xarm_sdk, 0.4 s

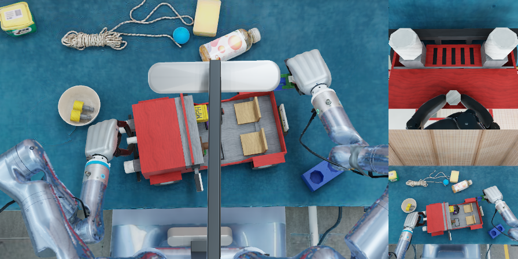R 477 -241 180, -2 37 -93, 92 37 13, 21, tips -30 99 109, -51 115 132, -53 87 95, -55 85 65, -70 83 53. L 328 178 122, 13 -78 -62, 99 16 0, 16, tips 19 102 111, 43 112 135, 38 76 82, 48 75 63, 62 70 51. Camera 49 14 1346, 25 0 -97, 0 -100 0
right.set_servo_cartesian([476.8, -241.4, 180.3, 171.9, -20.3, 114.8])
right.set_gripper_position(187)
right.move_thumb(-29.8, 99.4, 109.2)
right.move_index(-50.6, 115.3, 132.0)
right.move_middle(-52.5, 87.0, 95.1)
right.move_ring(-55.1, 84.8, 64.9)
right.move_little(-70.4, 82.7, 53.0)
left.set_servo_cartesian([327.7, 178.1, 122.3, 179.9, 51.9, 99.3])
left.set_gripper_position(142)
left.move_thumb(18.9, 101.6, 110.5)
left.move_index(43.5, 111.7, 135.5)
left.move_middle(38.2, 76.0, 82.4)
left.move_ring(48.3, 74.6, 63.3)
left.move_little(62.4, 70.1, 51.2)

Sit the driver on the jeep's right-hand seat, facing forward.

right.set_servo_cartesian([470.6, -190.8, 212.2, 172.4, -20.7, 114.3])
right.set_gripper_position(0)
left.set_servo_cartesian([327.8, 177.8, 122.4, 179.8, 52.0, 99.2])
left.set_gripper_position(0)
left.move_thumb(19.1, 101.5, 110.9)
left.move_index(43.4, 111.2, 135.3)
left.move_ring(48.2, 74.7, 63.2)
left.move_little(62.3, 70.2, 51.0)
